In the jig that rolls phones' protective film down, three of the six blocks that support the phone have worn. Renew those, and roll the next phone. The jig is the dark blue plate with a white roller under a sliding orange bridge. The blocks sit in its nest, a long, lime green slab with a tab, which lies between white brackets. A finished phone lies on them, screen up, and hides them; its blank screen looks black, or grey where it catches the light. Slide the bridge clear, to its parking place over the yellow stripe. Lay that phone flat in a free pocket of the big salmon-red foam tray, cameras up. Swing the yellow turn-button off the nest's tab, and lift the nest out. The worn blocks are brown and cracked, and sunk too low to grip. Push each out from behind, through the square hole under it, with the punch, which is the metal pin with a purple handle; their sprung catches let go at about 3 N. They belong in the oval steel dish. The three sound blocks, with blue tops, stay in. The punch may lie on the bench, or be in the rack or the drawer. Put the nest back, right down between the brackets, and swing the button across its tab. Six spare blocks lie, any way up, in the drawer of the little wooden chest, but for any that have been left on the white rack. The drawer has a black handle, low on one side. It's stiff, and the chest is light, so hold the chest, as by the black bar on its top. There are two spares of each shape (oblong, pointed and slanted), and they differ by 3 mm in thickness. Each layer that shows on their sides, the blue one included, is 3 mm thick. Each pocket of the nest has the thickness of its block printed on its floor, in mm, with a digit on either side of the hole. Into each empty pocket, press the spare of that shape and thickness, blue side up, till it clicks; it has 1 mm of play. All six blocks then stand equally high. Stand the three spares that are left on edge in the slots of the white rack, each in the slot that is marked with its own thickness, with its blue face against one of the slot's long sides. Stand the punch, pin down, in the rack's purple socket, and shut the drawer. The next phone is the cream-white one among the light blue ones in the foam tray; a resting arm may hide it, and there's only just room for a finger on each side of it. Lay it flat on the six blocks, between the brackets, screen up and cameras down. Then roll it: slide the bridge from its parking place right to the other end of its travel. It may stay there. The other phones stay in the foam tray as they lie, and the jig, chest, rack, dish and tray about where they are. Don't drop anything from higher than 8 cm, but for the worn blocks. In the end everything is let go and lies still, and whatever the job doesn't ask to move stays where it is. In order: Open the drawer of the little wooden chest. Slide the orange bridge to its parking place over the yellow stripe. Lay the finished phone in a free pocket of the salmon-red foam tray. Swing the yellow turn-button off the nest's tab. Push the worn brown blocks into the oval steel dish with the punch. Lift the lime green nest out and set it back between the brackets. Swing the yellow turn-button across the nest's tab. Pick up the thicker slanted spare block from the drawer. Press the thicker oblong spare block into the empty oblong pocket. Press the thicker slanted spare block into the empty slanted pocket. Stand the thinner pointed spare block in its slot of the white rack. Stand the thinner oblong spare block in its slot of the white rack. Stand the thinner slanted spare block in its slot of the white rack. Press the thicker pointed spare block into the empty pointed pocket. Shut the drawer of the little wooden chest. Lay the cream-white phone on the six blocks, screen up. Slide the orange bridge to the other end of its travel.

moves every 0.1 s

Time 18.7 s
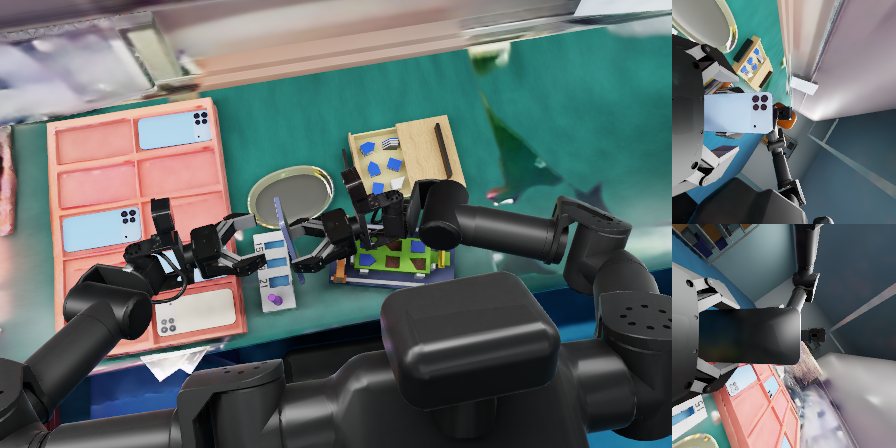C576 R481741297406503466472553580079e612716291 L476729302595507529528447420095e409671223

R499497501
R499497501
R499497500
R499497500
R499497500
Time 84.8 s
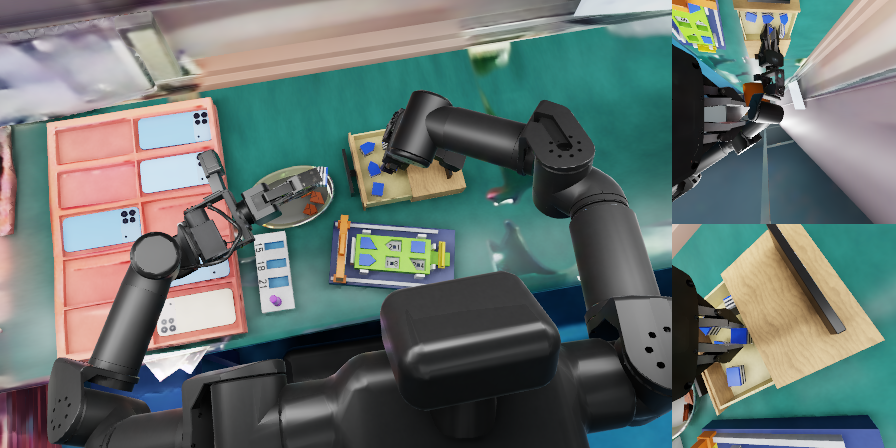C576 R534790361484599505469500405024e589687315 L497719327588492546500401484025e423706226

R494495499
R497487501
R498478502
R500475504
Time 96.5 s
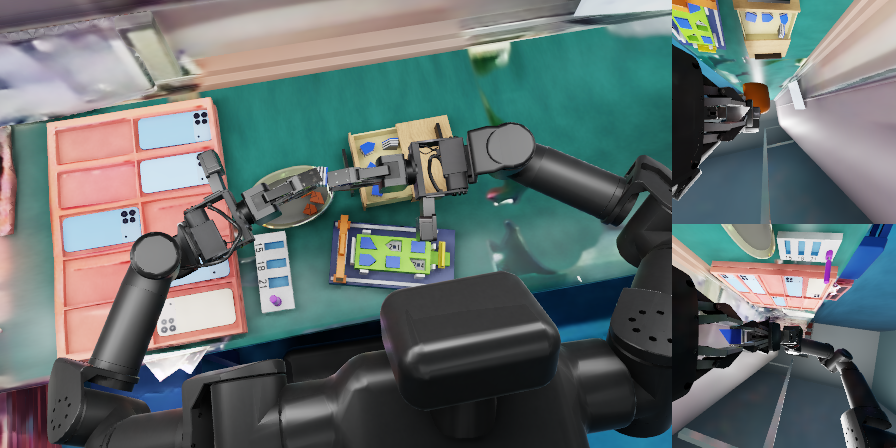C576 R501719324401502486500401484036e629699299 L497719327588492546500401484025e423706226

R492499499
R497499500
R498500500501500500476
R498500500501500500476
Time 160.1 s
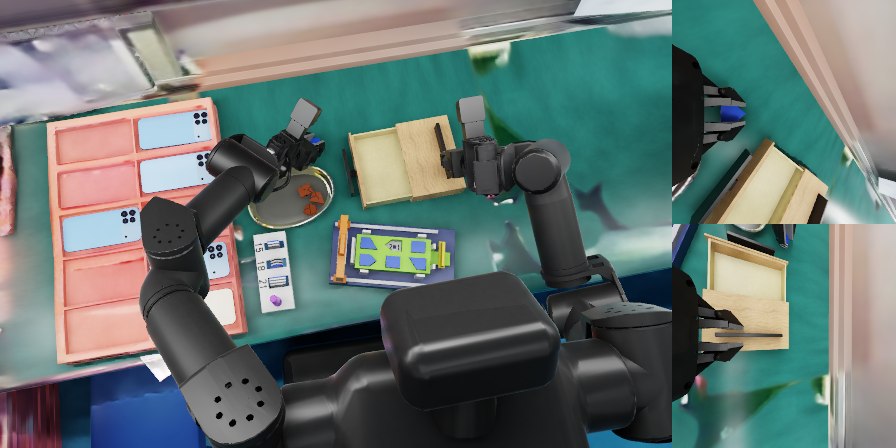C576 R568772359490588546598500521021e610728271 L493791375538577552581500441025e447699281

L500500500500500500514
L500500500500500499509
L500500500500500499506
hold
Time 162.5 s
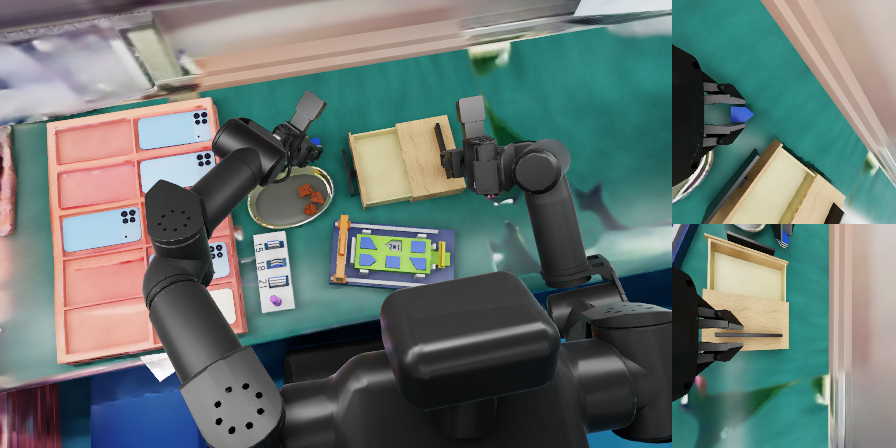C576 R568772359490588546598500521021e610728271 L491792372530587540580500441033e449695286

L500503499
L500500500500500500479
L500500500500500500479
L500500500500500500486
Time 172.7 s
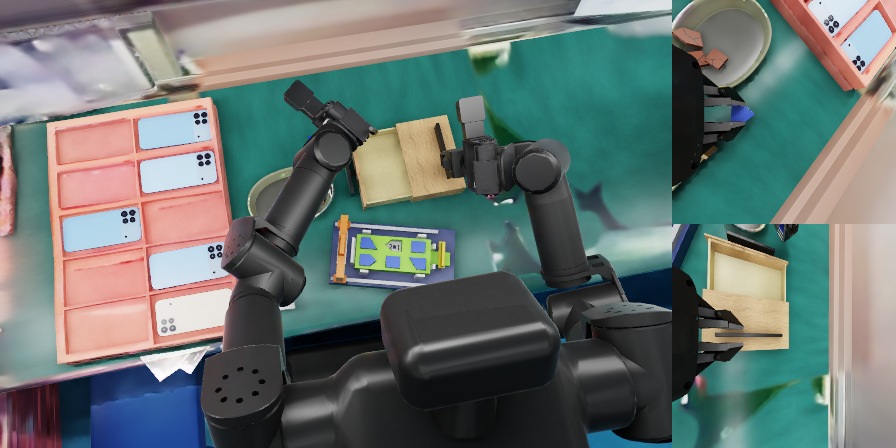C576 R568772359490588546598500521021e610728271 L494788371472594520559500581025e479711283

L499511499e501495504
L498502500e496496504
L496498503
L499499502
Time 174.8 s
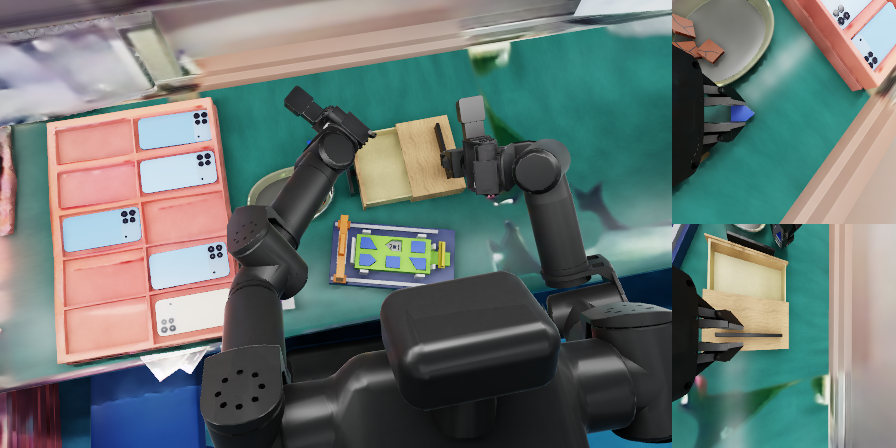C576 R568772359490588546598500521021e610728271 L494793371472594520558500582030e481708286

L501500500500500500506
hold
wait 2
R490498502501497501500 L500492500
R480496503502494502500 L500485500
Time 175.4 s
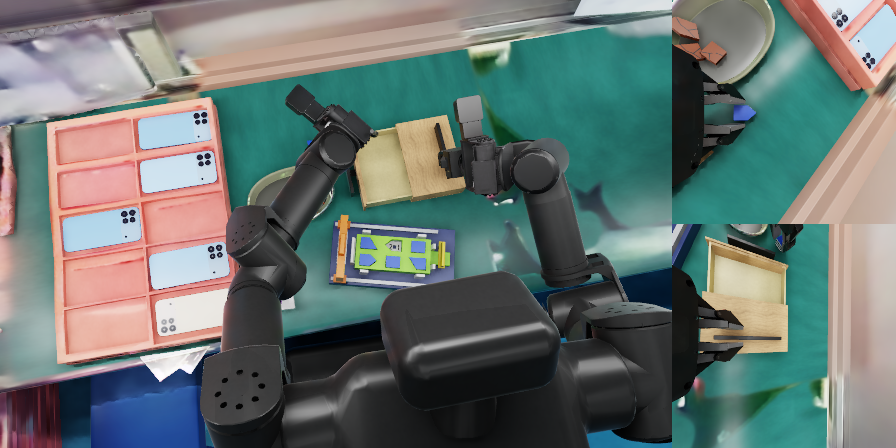C576 R565772360488588546597501524021e611728272 L494790371471594520558501582033e479709286

R463492507503489503500 L492478497
R450489509504485504500e507487526 L486473493
R442488511506483505506e506484530 L471469486
R443492511506483504506 L462466479
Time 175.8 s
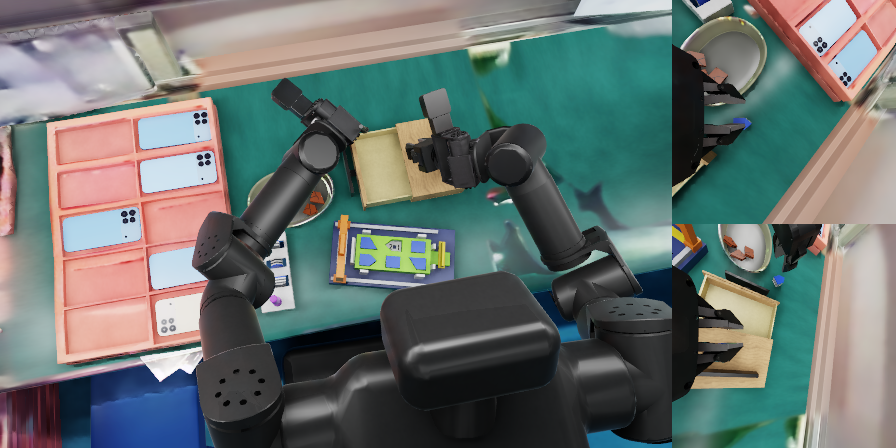C576 R545768363471583547590506544024e611723281 L486778367471594519558501582033e465710281

R440495510507483504507 L457469477e442497478
R439498511508483504500 L461471478e449491480
R439505509507483504505 L468476484
R440510509508483504500 L477482489
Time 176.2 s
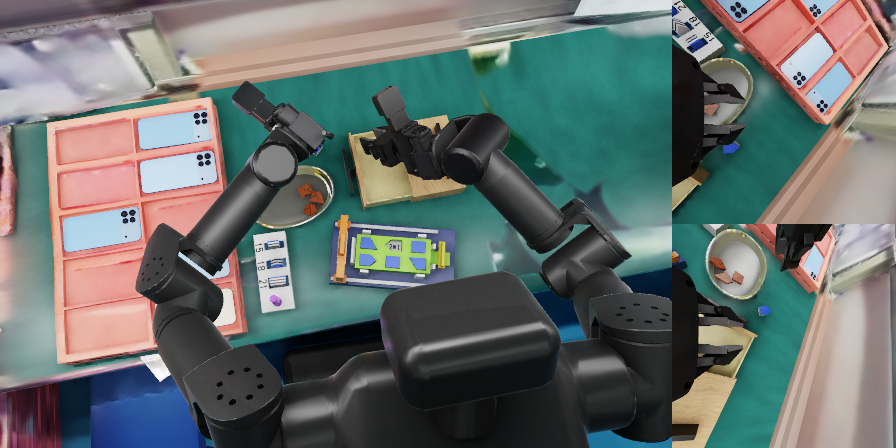C576 R520769368454575547576506565030e605719290 L472767359472594520558500582033e447708273

R443517508508485504505 L489491493
R444523507508486504500 L494496497
R452526505507488503500 L499499499
R460527504506490502500 L498500500e493490504
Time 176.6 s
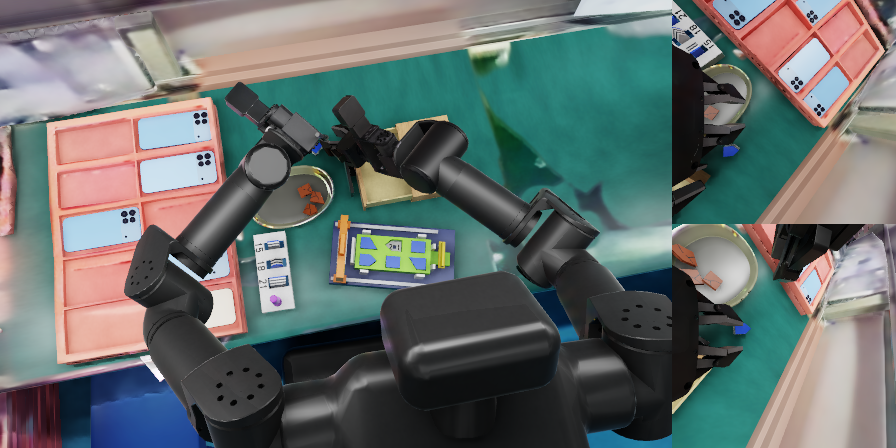C576 R498777371441566545562502578034e594716294 L470766357472594520558500582033e444707272

R474521503504493502500 Le492488505
R483515501502496501500 L497498500
R493507501
R495501499
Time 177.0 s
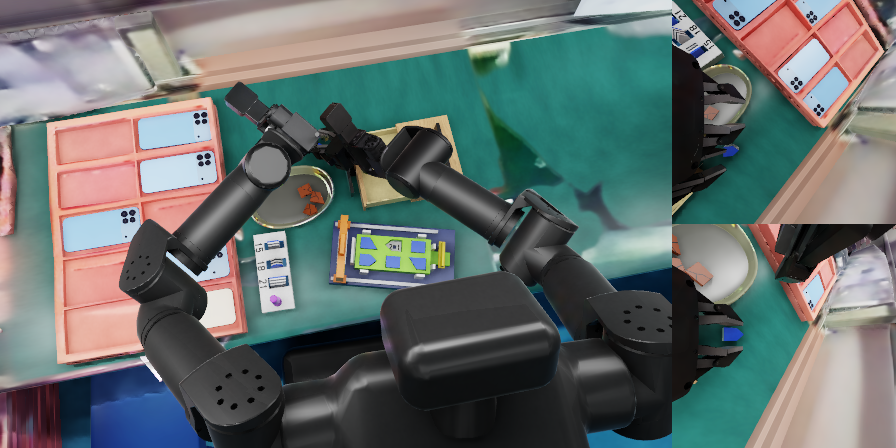C576 R493783372438564544558500581034e587716295 L470765357472594520558500582033e442704273

R498499500
R498499499
R497499499
R497499499
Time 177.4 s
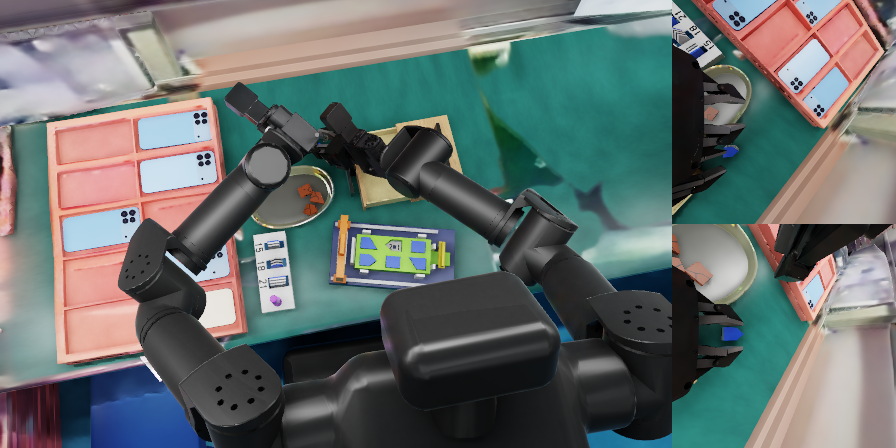C576 R493782372438564544558500581034e587716295 L470765357471594520558500582033e442704273

R498499499
hold
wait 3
R497505500
R494511500500498500500
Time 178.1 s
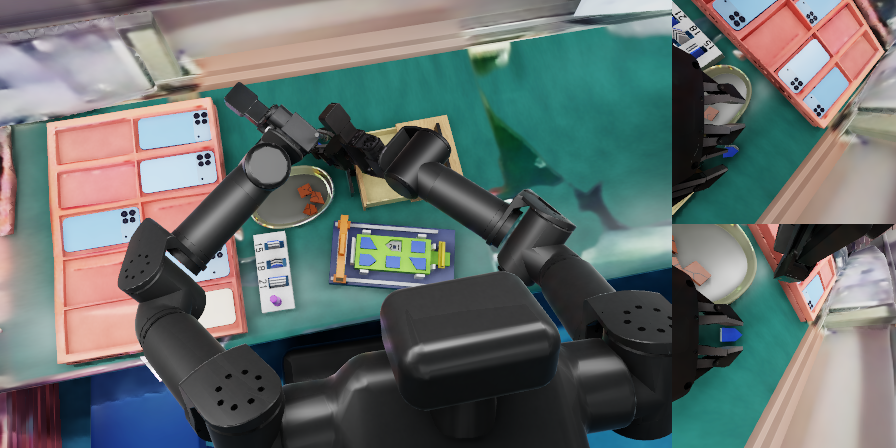C576 R492784372437564544557500582034e586715295 L470765357472594520558500582033e442704273

R495515499
R499516501
R500515500
R500513499
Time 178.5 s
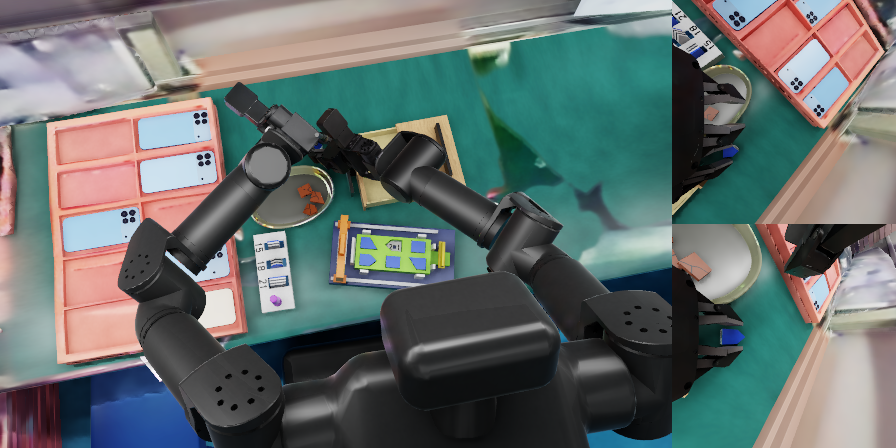C576 R491789372436564543556500583034e581715294 L470765357472594520558500582033e442704273

R500507500
R500503500
R499500500500500500478
R499500500500500500478
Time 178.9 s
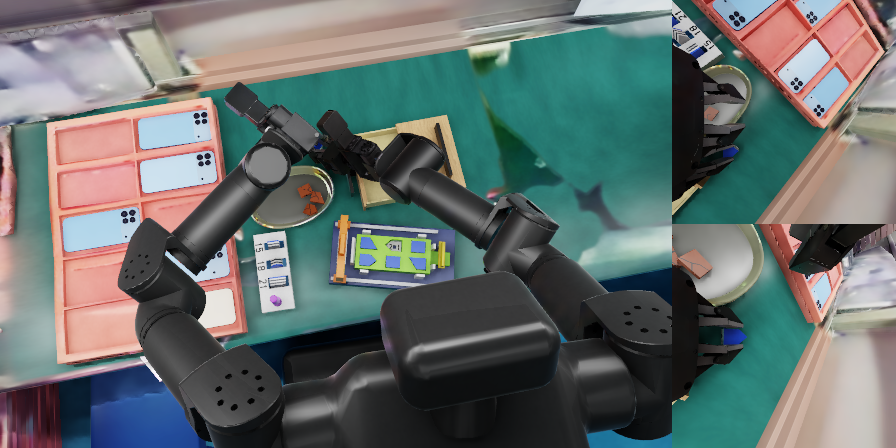C576 R491791372437564543556500583026e580715294 L470765357472594520558500582033e442704273

R500500500500500500485
R500500500500500500488
R500500500500500500488
R500500500500500500488
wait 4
R500489500
R500479500
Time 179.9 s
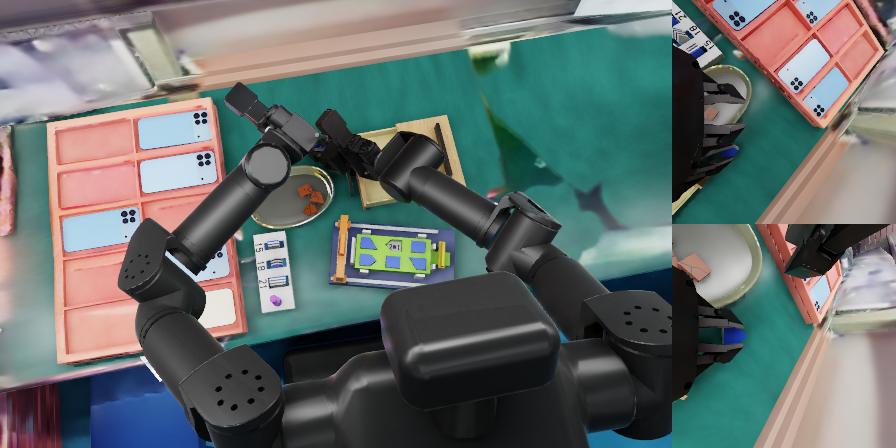C576 R490788372437564543556500583025e582715295 L470765357472594520558500582033e442704274

R502473500
R503472498 Le495491504
R513472484500496500490 Le494488505
R523474471500493499490 L498499501
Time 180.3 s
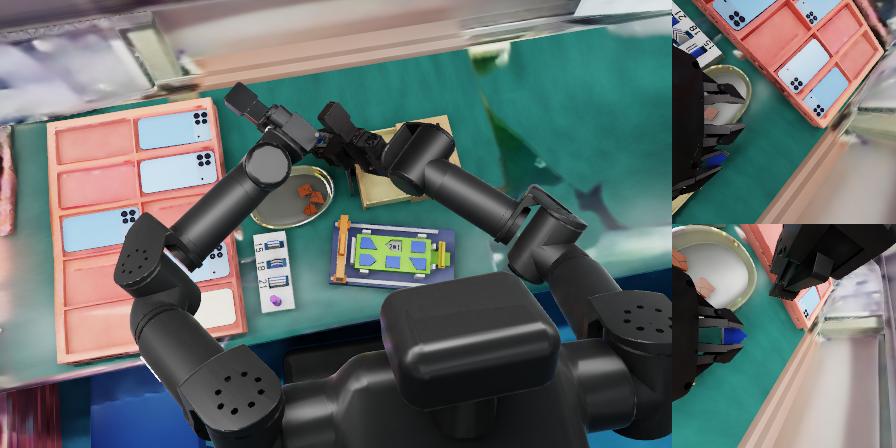C576 R493776367435565540553500585025e594715295 L470765357471594520558500582033e441702274

R535482460500491499490 L507503499500503500500
R535483452499488500490e561498490 L514506496500507499500
R539489449499487499490e559494487 L534511492502516499495
R539490450500487499490 L547516488503522500495e501497503
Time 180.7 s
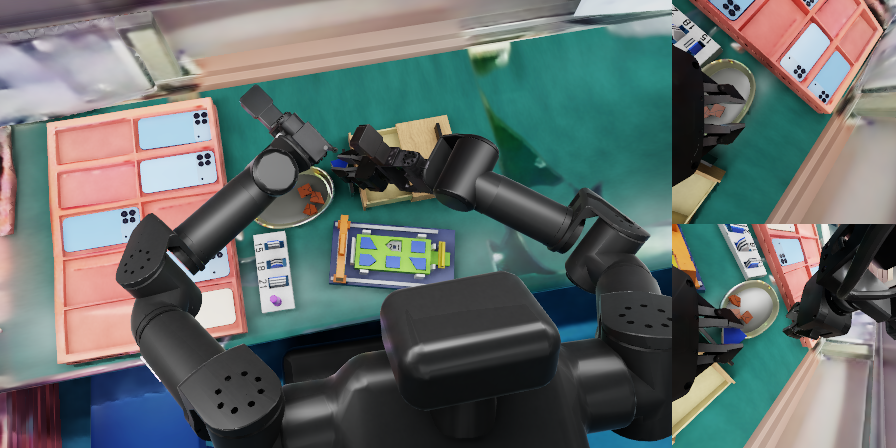C576 R508768349429565529538500593025e617714291 L479768356476593527570498571031e442703274

R539495448499488499490 L556521483502526501492e506499506
R539496448499488499490 L557519484503528503494
R539498447499487500490 L556519485504527503493
R540500448500487500490 L553519485504525503500
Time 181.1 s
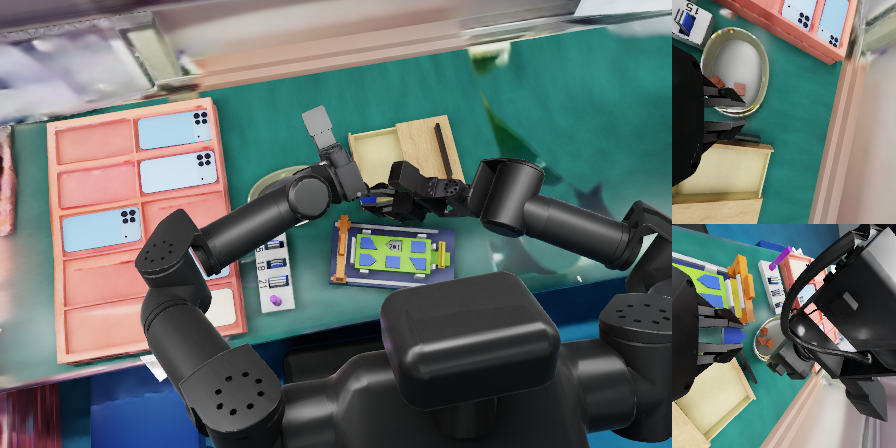C576 R524766328425565515519500598025e637708283 L502775351485590541592498539022e446704276

R538506450500489500490e539483471 L541515487503519503500
R535509452499489500490e533484471 L531512489503514502500
R525516465498493500490 L516508494502508501500
R517521480499496500490 L507506495500504501500
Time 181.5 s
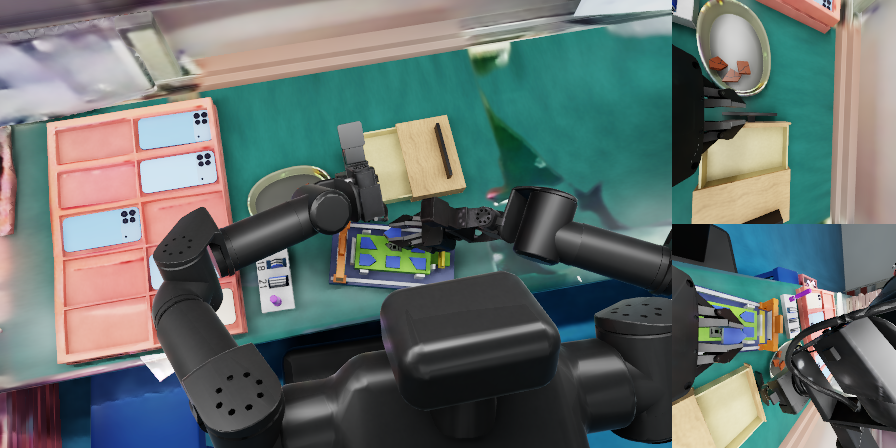C576 R535770313423564505506500600025e649702275 L514778349490588547597499522021e450706278

R508523489 L501503498
R505523497 L500502498
R501512499 L499502499
R500504498 L499502499
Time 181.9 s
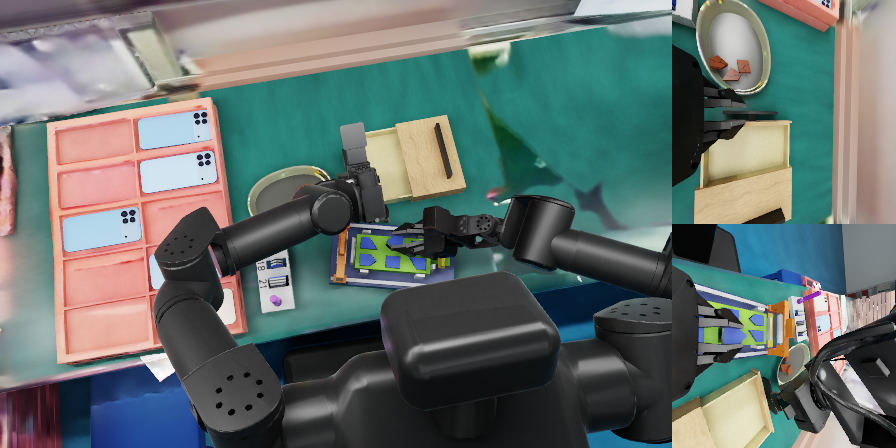C576 R537776311424564503505501600025e648704273 L514779348490588547598499521021e450706278

L498502499
L498502498
L498502499
hold
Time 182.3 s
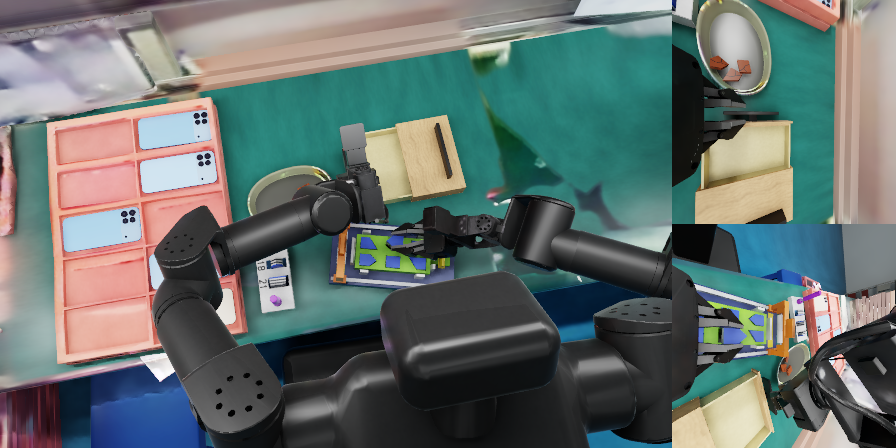C576 R537776311424564503505501600025e648704273 L514779348490588546598499521021e450706278

hold
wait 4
R501502500
R501505500501501501490
R501505500
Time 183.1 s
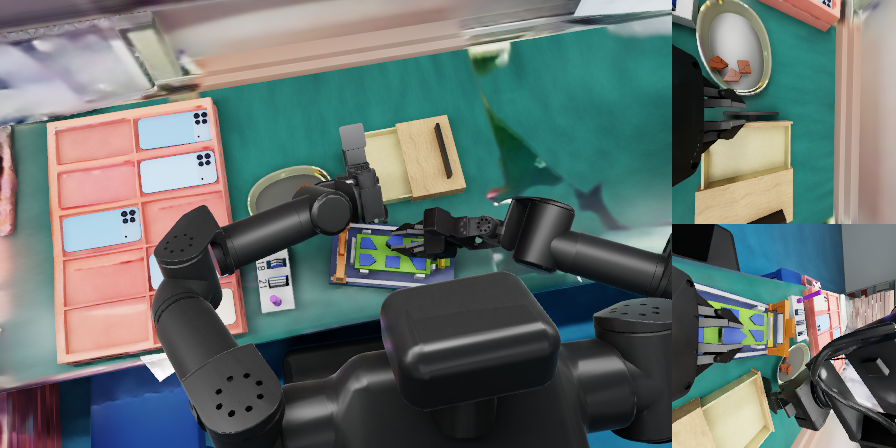C576 R537777311423564504506500600025e648704273 L514779348490588546598499521021e450705279

R501506498
R500506499
R501505499
R501505500
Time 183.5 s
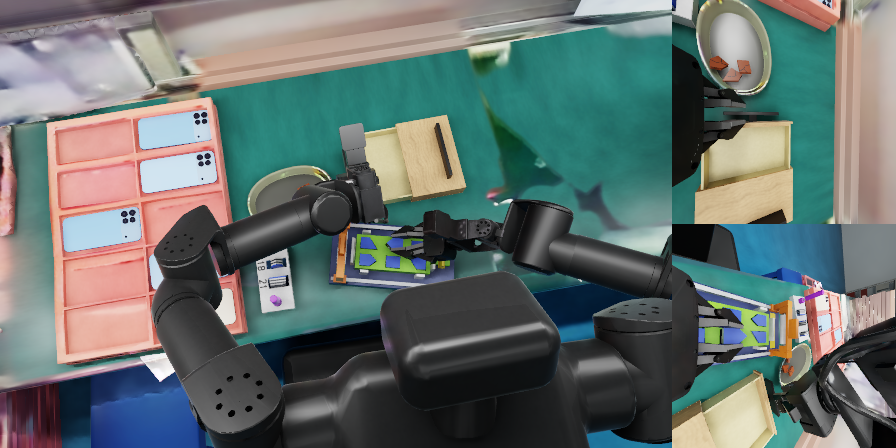C576 R537779311423564504506500600025e648705272 L514779348490588546598499521021e450705279

R501506501
R500505500
R500505499
R500505499
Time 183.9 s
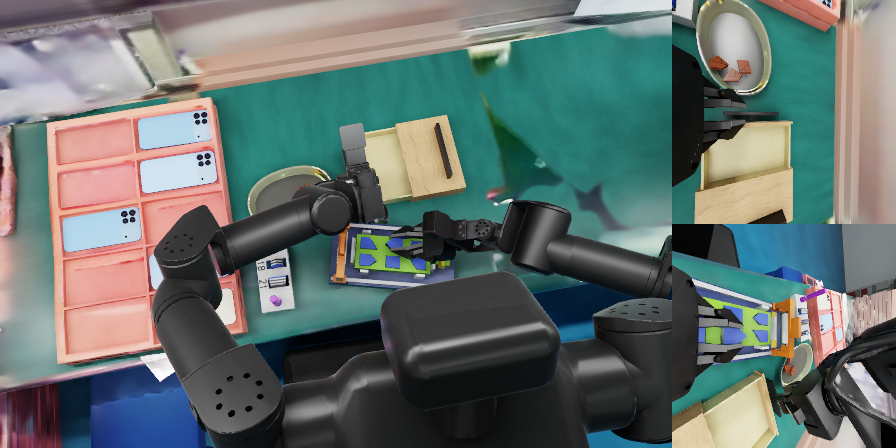C576 R537781311423564505506500600024e647706272 L514779348490588546598499521021e450705279

R500504499
hold
hold
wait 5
R501501499499499500514
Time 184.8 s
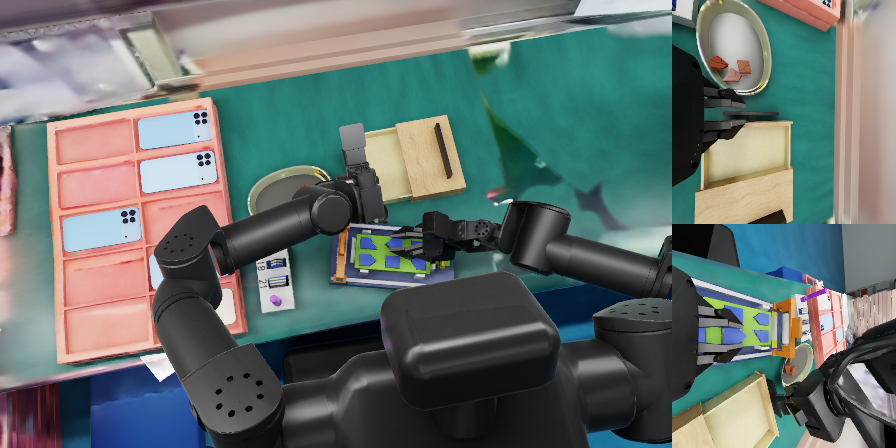C576 R537781311423563504506500600025e647706272 L514779348490588546598499521021e450705279

R501501499499499500506
hold
hold
hold
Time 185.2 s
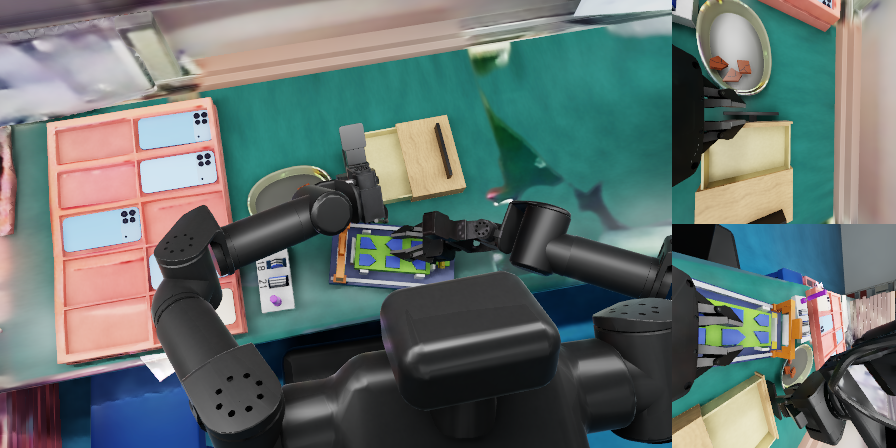C576 R537781310423563503505501600031e647706272 L514779348490588546598499521021e450705279

hold
R500493501501501500500
R500485501
R497485501500500501489
R494491503500499501489
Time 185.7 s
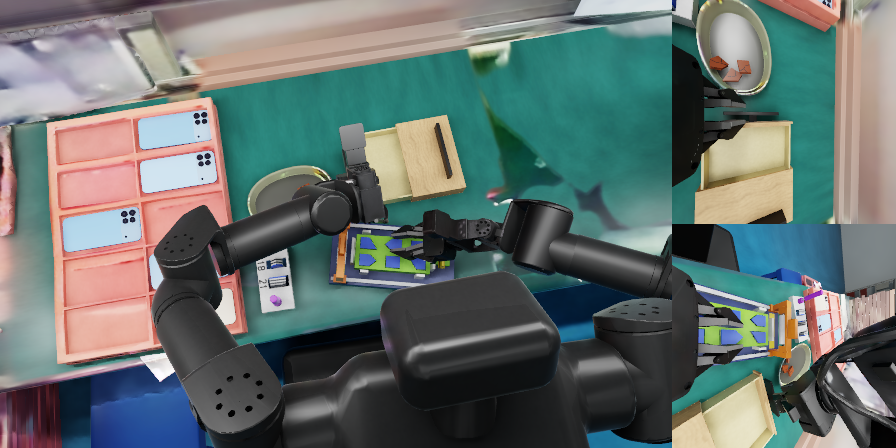C576 R537778310423564504506501600024e648705272 L514779348490588546598499521021e450705279

R496499502500499500483
R497503502501500501488
R500505500500500500492
R501505498
